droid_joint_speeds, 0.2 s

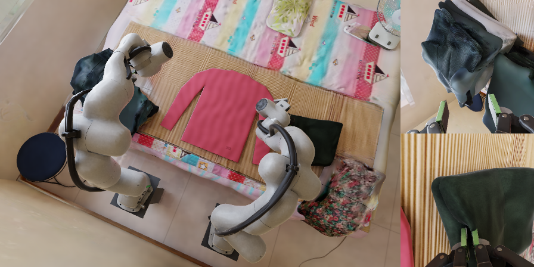R joints -22 39 24 -106 -79 126 40, 657 -417 64, 18 -64 -74, 20 -72 67, 10. L joints 9 7 -2 -116 53 109 -24, 527 525 305, -14 74 -66, 7 -65 -75, 62. Camera 70 -92 1338, 25 11 -96, 38 -92 -1

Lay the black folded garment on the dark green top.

[-0.46, -0.20, 0.29, -0.01, 0.82, 0.29, -0.88, 1.00, 0.00, -0.52, -0.08, -0.24, -0.36, 0.26, 0.70, 0.18]
